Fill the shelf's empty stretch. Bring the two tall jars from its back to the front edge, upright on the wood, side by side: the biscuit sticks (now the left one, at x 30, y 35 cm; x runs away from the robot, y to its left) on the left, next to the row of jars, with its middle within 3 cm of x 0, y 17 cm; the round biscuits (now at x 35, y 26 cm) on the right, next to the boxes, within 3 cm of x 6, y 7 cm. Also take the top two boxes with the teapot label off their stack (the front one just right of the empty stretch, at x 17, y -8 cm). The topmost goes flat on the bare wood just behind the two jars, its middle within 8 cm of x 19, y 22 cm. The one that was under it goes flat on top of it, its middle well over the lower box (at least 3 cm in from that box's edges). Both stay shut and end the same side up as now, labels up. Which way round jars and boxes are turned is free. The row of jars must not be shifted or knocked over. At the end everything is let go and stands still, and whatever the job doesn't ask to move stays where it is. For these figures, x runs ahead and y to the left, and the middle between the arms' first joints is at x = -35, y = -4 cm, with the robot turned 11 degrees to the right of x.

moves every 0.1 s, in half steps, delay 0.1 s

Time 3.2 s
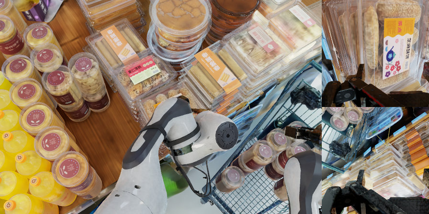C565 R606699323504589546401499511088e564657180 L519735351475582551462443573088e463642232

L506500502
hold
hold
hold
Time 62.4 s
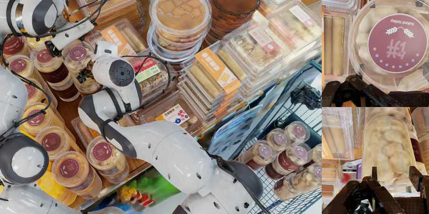C565 R433719391452572550427499431053e532661266 L419720408505600496427501432088e413677294

R497434514 L511442489
R495474514 L511482489
R493498514 L509506488
R493492514506502502500 L509498488
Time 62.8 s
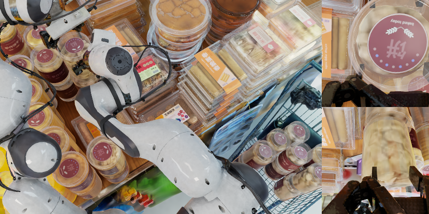C565 R433709391452572550427499431053e533660265 L419711408505600495427500432088e419676298

R495484512 L511490489
R497484512 L511492487
R497486512 L511494487
R497486512 L511494487
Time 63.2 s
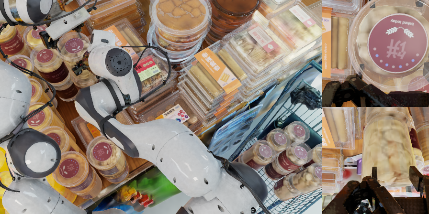C565 R433709391452572550427499431053e534659264 L419711408505600495427500432088e419675297

R497486512 L511494487
R497486512 L511494487
R497486512 L511494487
R497486512 L511494487
R497486512 L511494487
R511472491504504502500 L526480465
R526458467504506502500 L541466444496504498500
R528454459504506502500 L543462438496504498500
R528470459506506502500 L543480436496504498500
R532490460506506500500 L547498438496506498500
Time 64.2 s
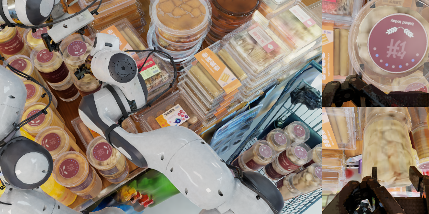C565 R438704384453572551426499433053e539653257 L424706400504600495425500433088e416670290

R539494450506506502500 L554502427496506498500
R526486465504504502500 L541494442
R526486469504504502500 L541494446498504498500
R530490468504506500500 L545498444498504496500
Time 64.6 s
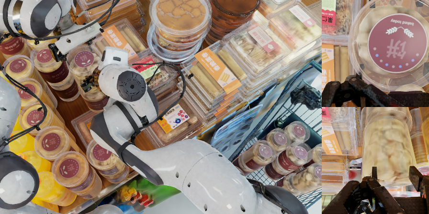C565 R445704373455573552424499435053e549647248 L432706390504600494423499436088e411665279

R541490450506508502500 L556496427496506496500
R526484467506506502500 L541494444
R526488471506506502500 L541496448
R532492468504506502500 L547496446498504498500
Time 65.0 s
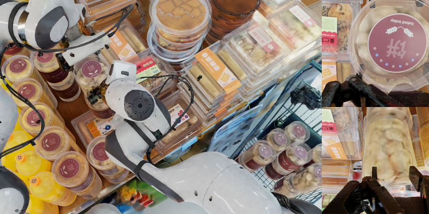C565 R451704363457572554422500438053e557643243 L439706381505600493421499438088e409663272

R545490450504506502500 L560494429498506498500
R530484470 L543496446
R527488475504504502500 L541498450496504496500
R532492470502506502500 L547498446496504496500
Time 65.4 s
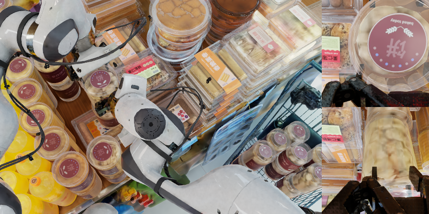C565 R459703354459572556420500440053e567641236 L447706372504600493419499441088e407661266

R546492454502506502500 L562494431496504496500
R534486470 L547494446
R529488474504504502500 L543496450498504496500
R534490468504506502500 L547496446498506496500
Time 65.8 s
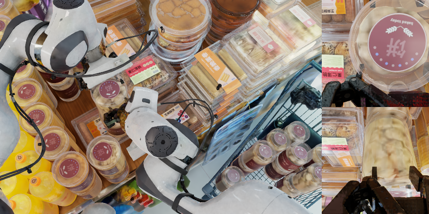C565 R466703345460572557418500442053e576641229 L455706363504600492418499443088e405661261

R547490452504506502500 L560494431498506498500
R534486470 L545496446
R529488474502504500500 L541498450496502498500
R532492470502506500500 L547498446496504494500
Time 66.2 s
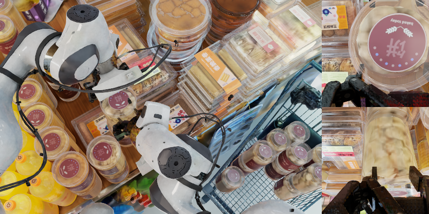C565 R474703336461572558417500445053e585643220 L463706354504600492416499445088e404661257

R546494454502508502500 L562496431496506496500
R532488472504504502500 L543496448
R521510483 L532520458
R519534485502504502500 L530540462498502496500
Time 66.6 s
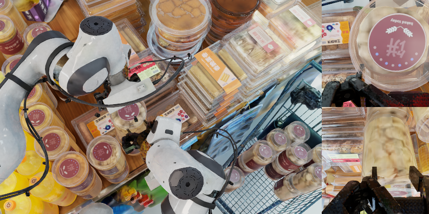C565 R482704327464572559415501447053e592646211 L471707345504600491415499448088e402662255

R521536483 L534538460
R512534499 L521542473
R497542512 L509550488
R495566516 L507572490
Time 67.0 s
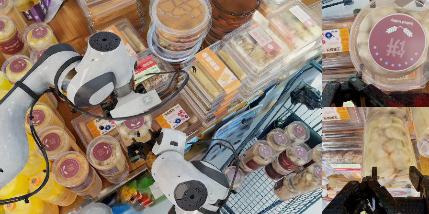C565 R485713323464572560414500449053e592646208 L474716341504600491414499449088e399664253

R497542514 L509550488
R499528514 L511536489
R497526512 L509534488
R497540512 L509548488
